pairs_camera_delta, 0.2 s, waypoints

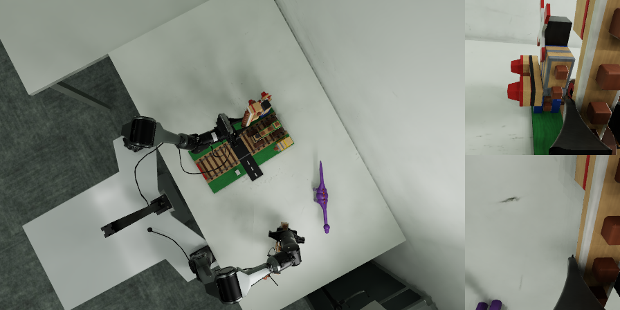R 220 321 1257, 4 -14 99, -98 -18 1, 31. L 48 -128 1219, 88 -39 28, 43 89 -12, 31. Camera 1331, 0 -4 -100

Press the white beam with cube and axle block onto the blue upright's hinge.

R: position x=+0 y=-1 z=+0 rotation rx=-0.1 ry=-0.2 rz=+0.0 grip=-31 | L: position x=+11 y=-13 z=-8 rotation rx=+6.1 ry=+2.9 rz=-3.9 grip=-31
